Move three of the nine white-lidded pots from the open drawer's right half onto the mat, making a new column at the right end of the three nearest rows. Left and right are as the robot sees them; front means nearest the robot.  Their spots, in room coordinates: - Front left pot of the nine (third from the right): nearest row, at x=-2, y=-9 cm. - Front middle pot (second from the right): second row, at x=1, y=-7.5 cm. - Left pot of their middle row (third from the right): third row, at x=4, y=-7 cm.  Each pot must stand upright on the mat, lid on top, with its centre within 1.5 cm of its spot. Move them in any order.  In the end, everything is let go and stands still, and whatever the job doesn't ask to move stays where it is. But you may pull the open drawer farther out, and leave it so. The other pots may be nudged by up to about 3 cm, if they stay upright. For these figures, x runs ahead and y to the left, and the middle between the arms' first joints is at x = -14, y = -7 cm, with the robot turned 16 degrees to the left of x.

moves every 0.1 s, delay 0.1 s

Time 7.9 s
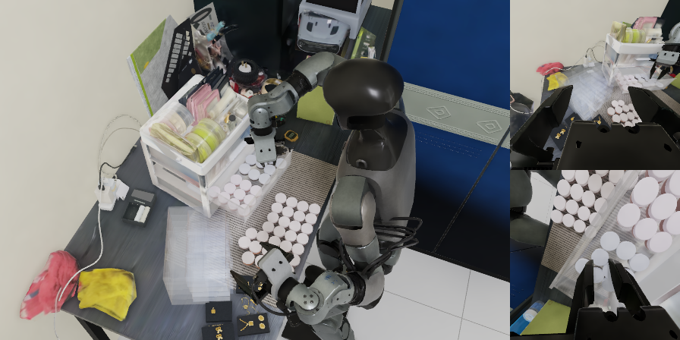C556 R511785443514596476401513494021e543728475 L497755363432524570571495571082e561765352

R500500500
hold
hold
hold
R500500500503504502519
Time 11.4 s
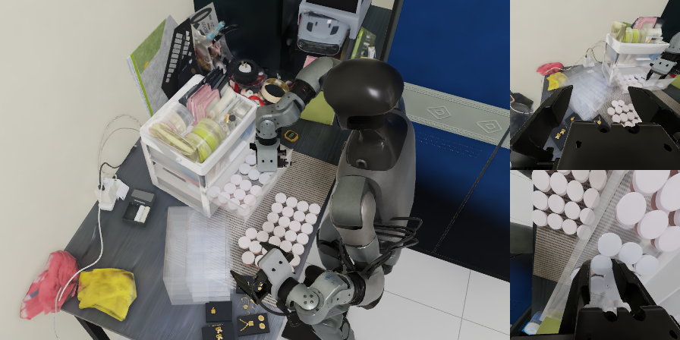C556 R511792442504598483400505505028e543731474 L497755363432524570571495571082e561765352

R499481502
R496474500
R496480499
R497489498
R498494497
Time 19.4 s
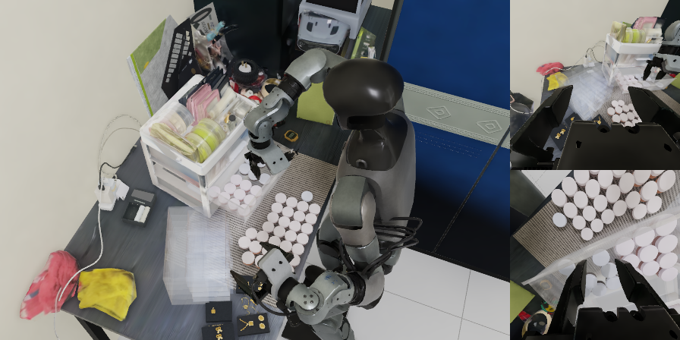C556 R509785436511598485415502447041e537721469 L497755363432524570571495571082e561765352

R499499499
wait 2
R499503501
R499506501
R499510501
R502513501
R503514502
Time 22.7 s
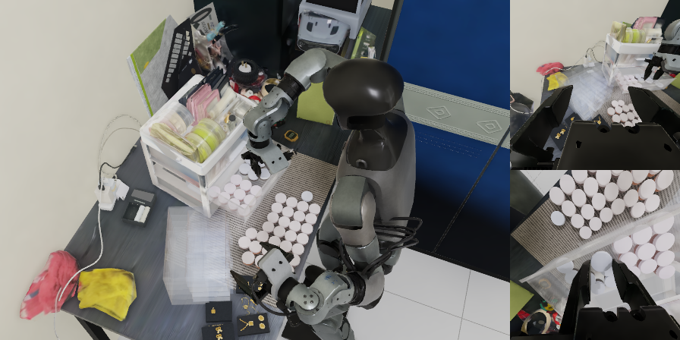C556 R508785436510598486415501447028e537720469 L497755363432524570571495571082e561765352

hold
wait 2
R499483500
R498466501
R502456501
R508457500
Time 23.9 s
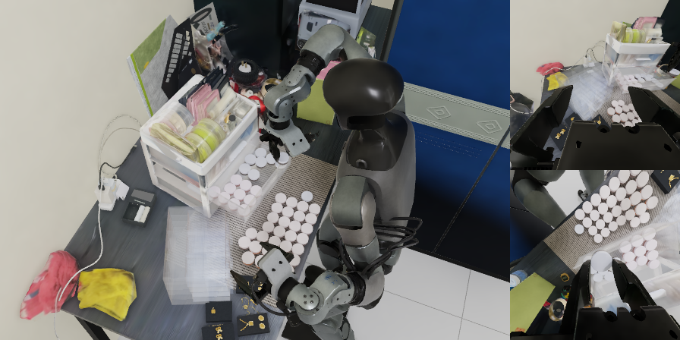C556 R521768435509598485414500449028e545709476 L497755363432524570571495571082e561765352

R544540498500501499490
R538556502e497537506
R535560504501502500490e496544503
R527557501
R522553498
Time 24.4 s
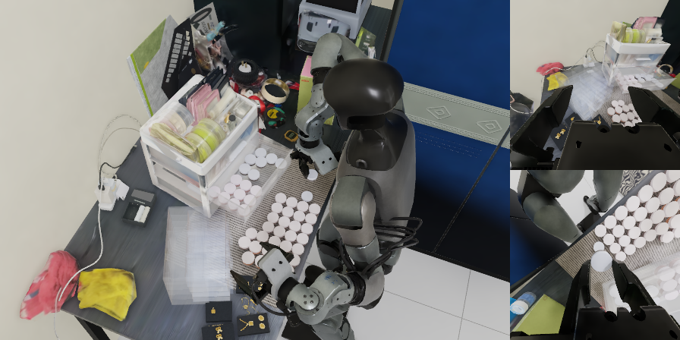C556 R539786434510598483413501451028e547719478 L497755363432524570571495571082e561765352

R518548496
R515544497
R510528499
R507514502
R506505503
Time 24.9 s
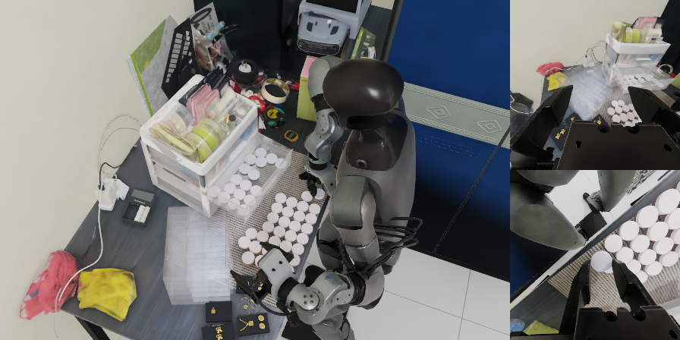C556 R544802432508598485413500452028e544732475 L497755363432524570571495571082e561765352

R507503501
R507503500
R508503500
R506502500
R504501499
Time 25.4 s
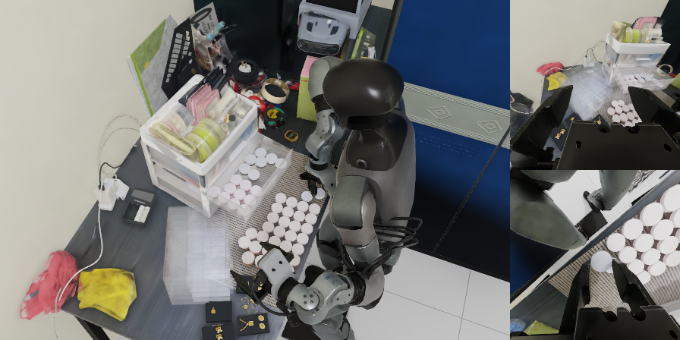C556 R545803432509599485413500451028e544733475 L497755363432524570571495571082e561765352

R503500499
hold
hold
hold
hold
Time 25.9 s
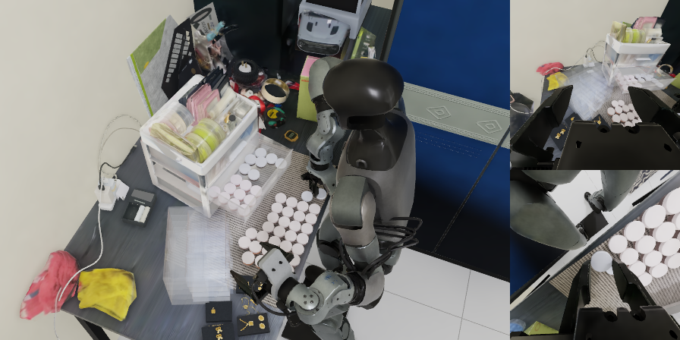C556 R546803432509598485413501451028e544733475 L497755363432524570571495571082e561765352

R499505499
R499509499
R499512500
R499512501
R499511501
R498510500
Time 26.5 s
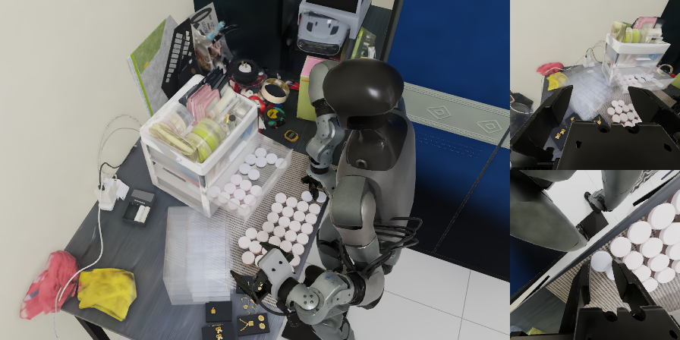C556 R546807432510598485413501451028e545735474 L497755363432524570571495571082e561765352

R499508500
R499507500
R499504501501500500514
R499502500501500500512
R499492501500500500508
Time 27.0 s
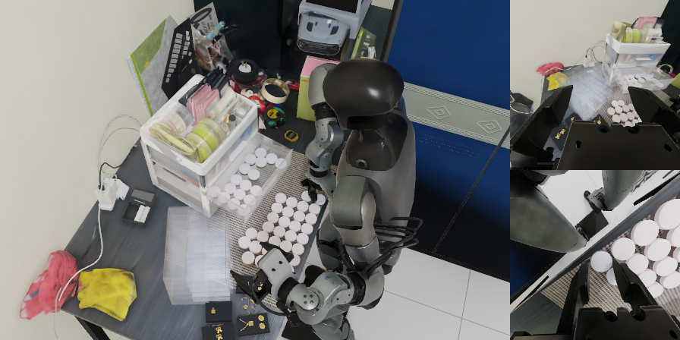C556 R546810432509598485413501451035e545736473 L497755363432524570571495571082e561765352

R499483502
R494468504
R488459506
R481448506503499502500
R478443504506497503500
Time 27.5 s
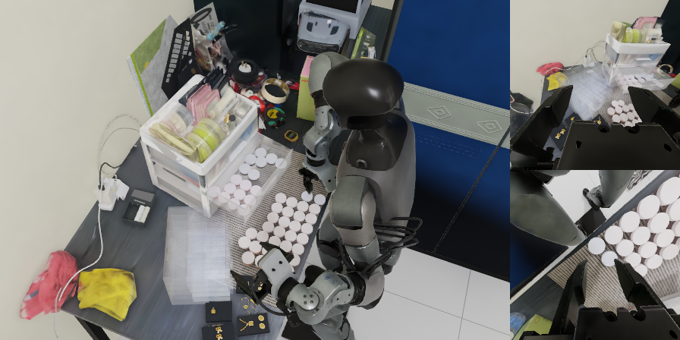C556 R542799435507599487413500451039e544728476 L497755363432524570571495571082e561765352

R474439502509495506500
R473439503511496507500
R469449502511496507500e495468490
R464459504510497507500e496475490
R453477504509497507500
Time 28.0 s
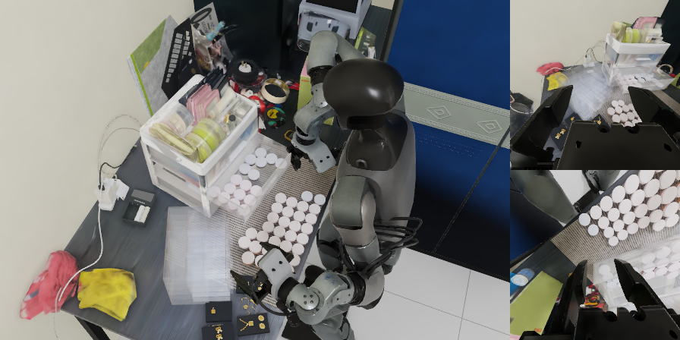C556 R531775437500600502417501444039e541711473 L497755363432524570571495571082e561765352

R445487505509496508500
R441496506509497508500
R440496509510497509500
R446500508509498508500
R453503508508498507500
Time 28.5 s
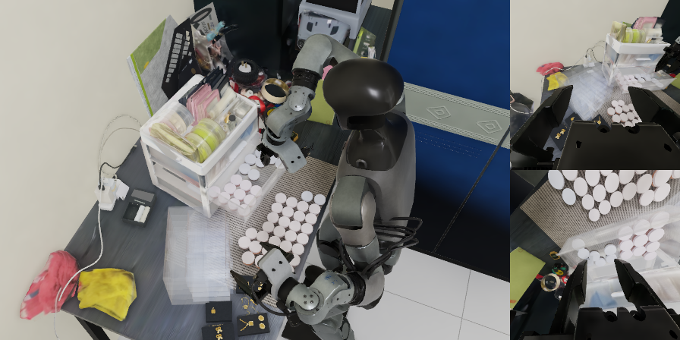C556 R510772438490598515422502438039e537709467 L497755363432524570571495571082e561765352

R469515506504500505500
R483525504502501504500
R491529502500501503500
R491526502500501503500
R491514503500502503500
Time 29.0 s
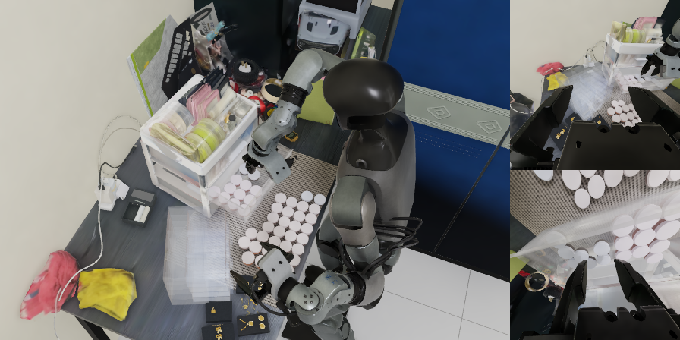C556 R502783439488597520423503436039e533715462 L497755363432524570571495571082e561765352

R492503502501501503500
R493496501500501503500
R494496501
R494496500
R494495501
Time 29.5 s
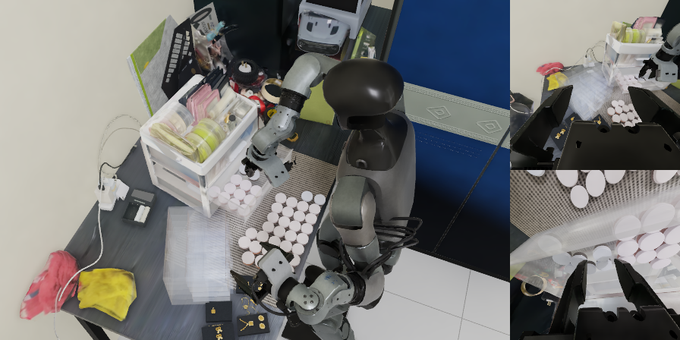C556 R501786440487597520423502437039e532718461 L497755363432524570571495571082e561765352

R495496500
R496496500
R496497499
R498498499
hold
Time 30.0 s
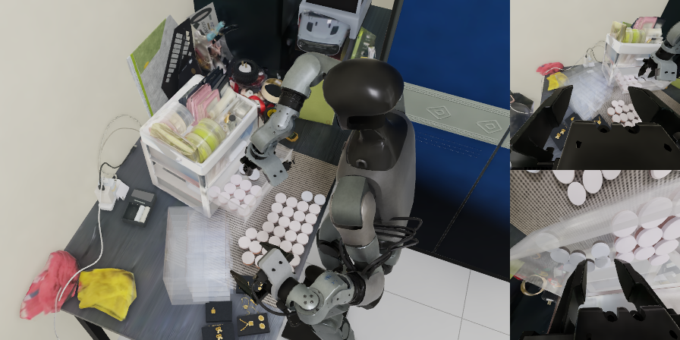C556 R500785440485597520422501437039e532718462 L497755363432524570571495571082e561765352

hold
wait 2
R499503501
R498507501
R498510502
R501513502
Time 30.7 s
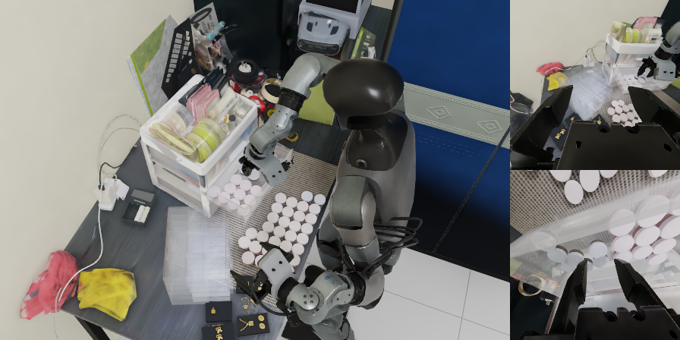C556 R499786439484597519422500437039e532718461 L497755363432524570571495571082e561765352

R502514503
R502514502
R502513502
R502512502
R502509502
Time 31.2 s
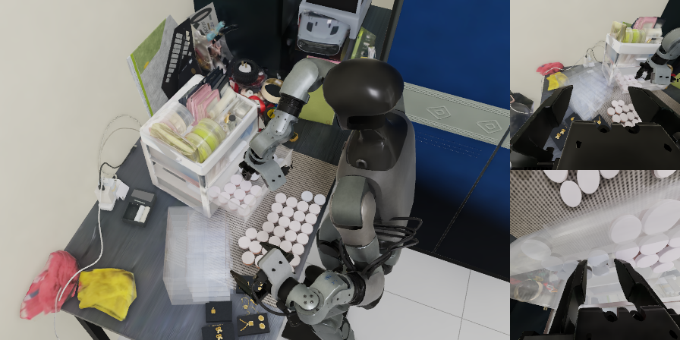C556 R499790439484597519423500437039e532721460 L497755363432524570571495571082e561765352

R502506502
R502504502501501499481
R503504503501501499481
R503504503501501499489
R503504503501500499492
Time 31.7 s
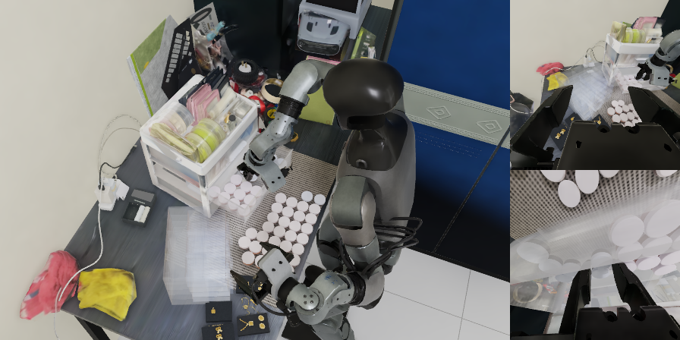C556 R499791439484597519422500437028e532722460 L497755363432524570571495571082e561765352

R503504503501500499492
R503504502501500499492
R503497502
R503491502
R503483501
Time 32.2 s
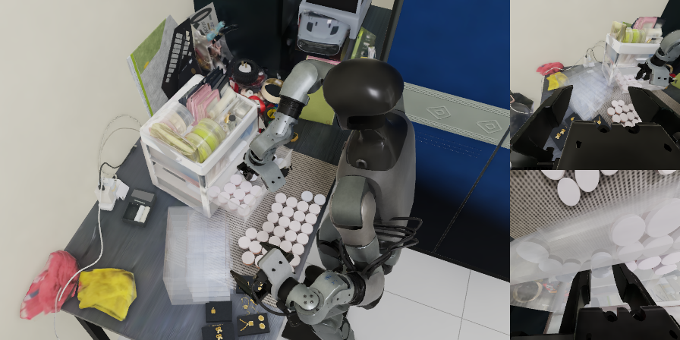C556 R499791440484597520422500437028e532721460 L497755363432524570571495571082e561765352

R500476499
R500481497
R500490496
R500496496
R498496498
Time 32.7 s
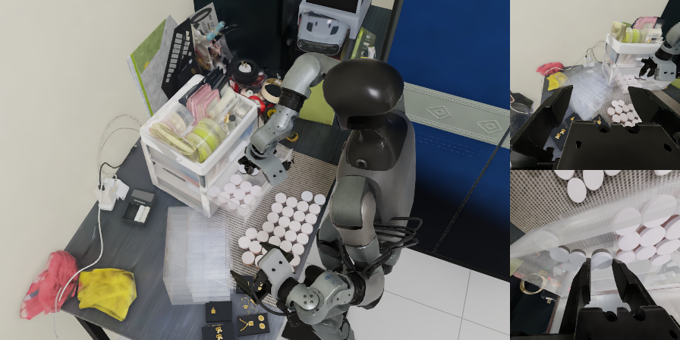C556 R500786440485597521423502437028e532718461 L497755363432524570571495571082e561765352

R498496498
R498496498
R498497498
R499498499
hold
hold
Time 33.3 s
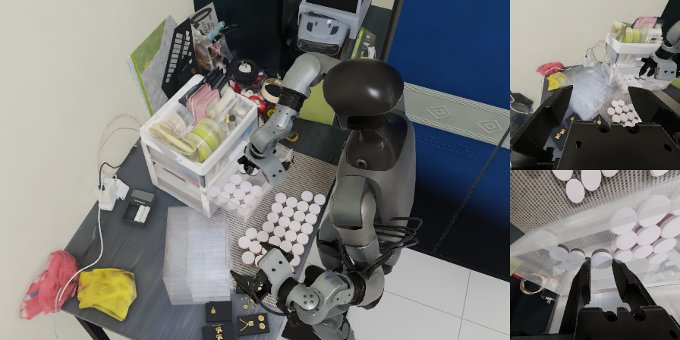C556 R500785440484597520422501437028e532716462 L497755363432524570571495571082e561765352

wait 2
R500484500
R500468500
R508461497
R517466493499498498490
R533480488499496498490
R544493485499494499490
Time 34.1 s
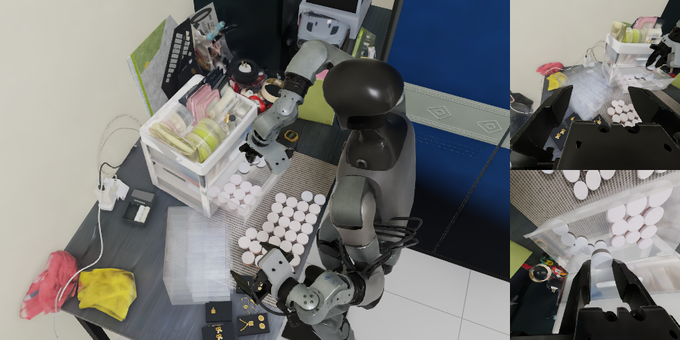C556 R502771439483596521423500437028e534709463 L497755363432524570571495571082e561765352

R553500482500493499490
R553501483500494500490
R543505489500496500490
R533510495500497500490
R520518502
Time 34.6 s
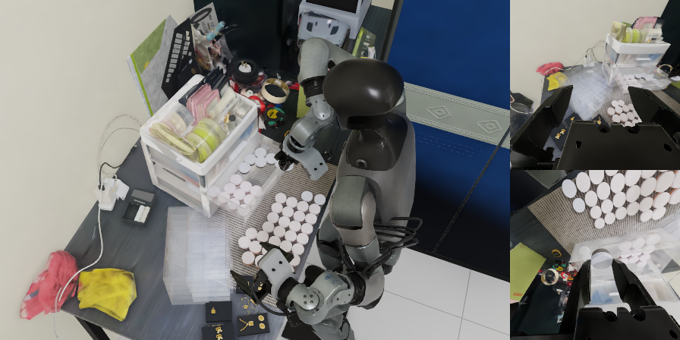C556 R522771433483597519429501430028e534707462 L497755363432524570571495571082e561765352

R514526507
R511541514500498500490
R512552518500495500490
R511556516501495499490
R507554512502496500490
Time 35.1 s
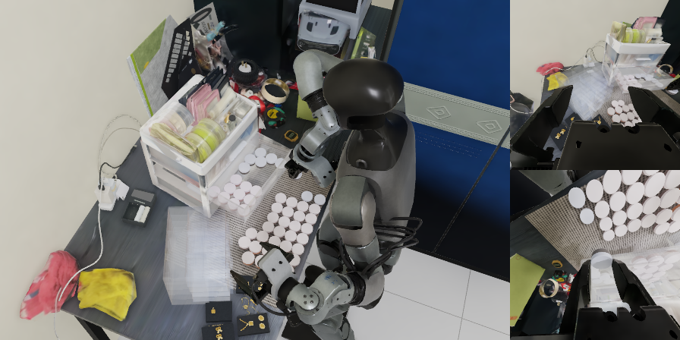C556 R528785436482597517431500428028e532717461 L497755363432524570571495571082e561765352

R503548507
R502544506
R502527504
R503514503
R504505502
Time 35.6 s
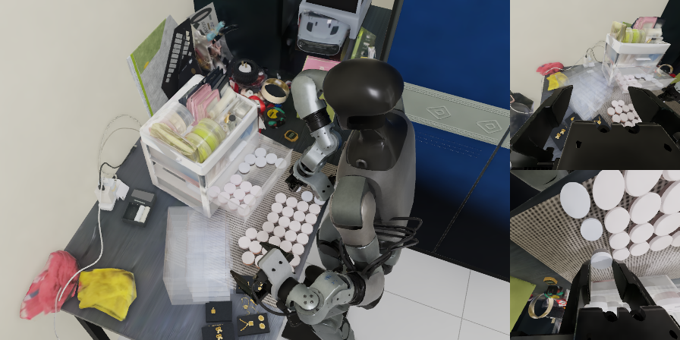C556 R528802438481597518432500427028e532729459 L497755363432524570571495571082e561765352

R506504500
R506503500
R506503500
R505502500
R504502500
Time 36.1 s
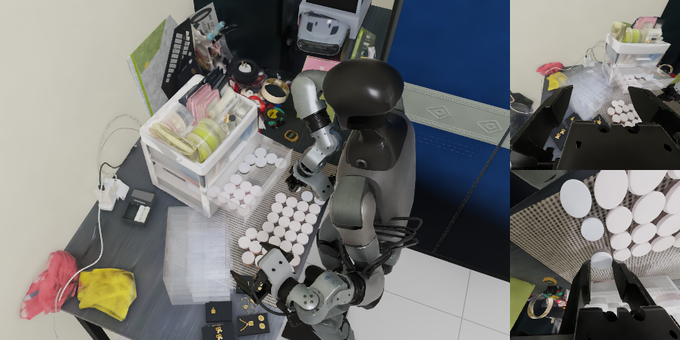C556 R528803438481597518432500426028e532730459 L497755363432524570571495571082e561765352

R502501500
hold
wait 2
R499504501
R497509501
R497512502
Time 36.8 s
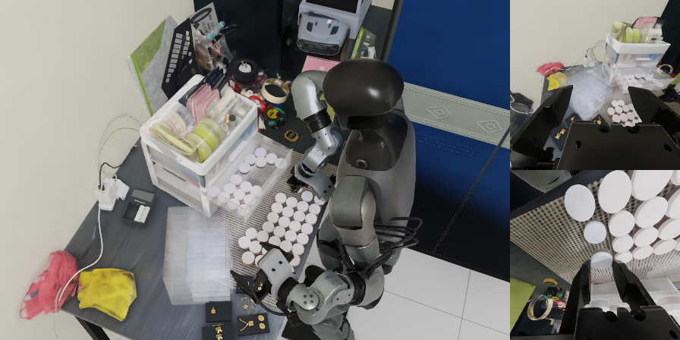C556 R529804438482597518433501426028e533730459 L497755363432524570571495571082e561765352

R497513501
R498511501
R498510500
R498507501
R499506501
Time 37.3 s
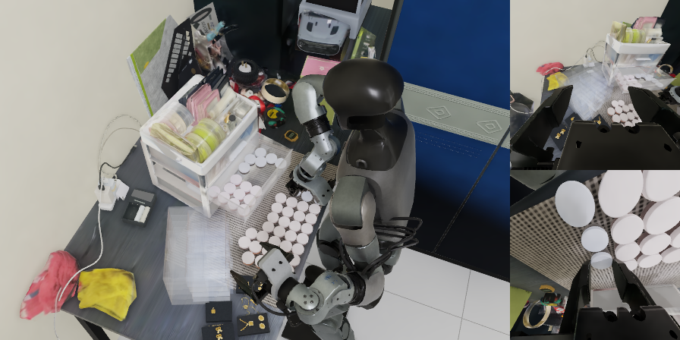C556 R529809438482597518433501426028e533734459 L497755363432524570571495571082e561765352

R499504501500500500514
R499502500500501500508
R500494500
R500486500
R500474501
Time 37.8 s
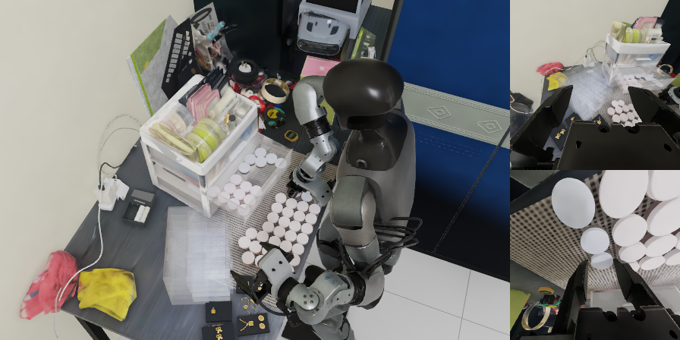C556 R529809439481597517433501426036e533733459 L497755363432524570571495571082e561765352

R501467502
R503464502
R504465502
R503478501
R503490499
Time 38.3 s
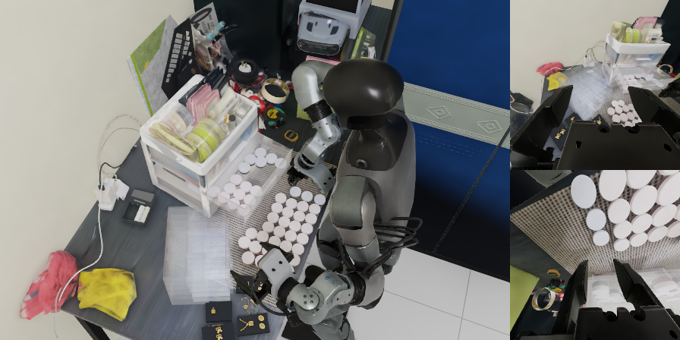C556 R529796440481597518433500426036e533724462 L497755363432524570571495571082e561765352

R501498499
hold
hold
hold
hold
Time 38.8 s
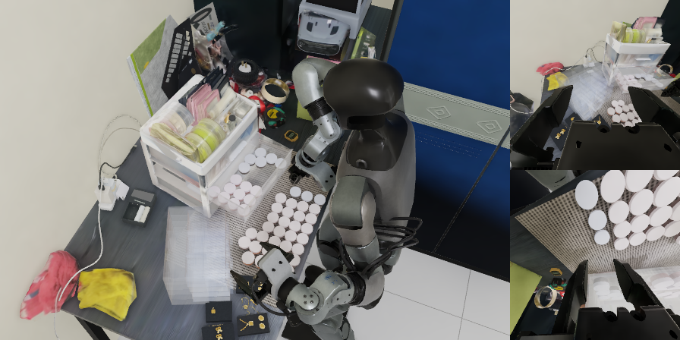C556 R529794440482597517433501426036e533723462 L497755363432524570571495571082e561765352

hold
hold
hold
hold
hold
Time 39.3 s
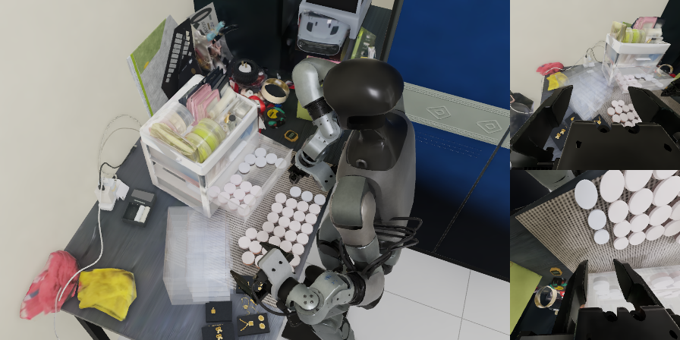C556 R529794440482597517432501426036e533722462 L497755363432524570571495571082e561765352

hold
hold
hold
hold
hold
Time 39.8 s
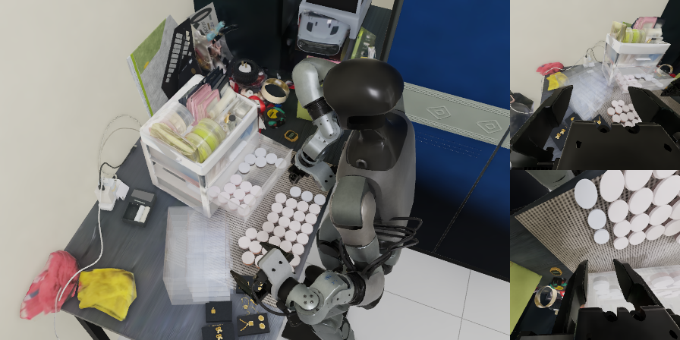C556 R529794440482597517432501426036e533722462 L497755363432524570571495571082e561765352

hold
hold
hold
hold
hold
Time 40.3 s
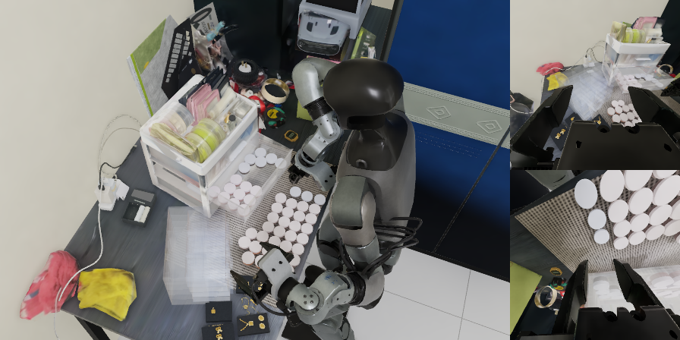C556 R529794440482597517432501426036e533722462 L497755363432524570571495571082e561765352

done
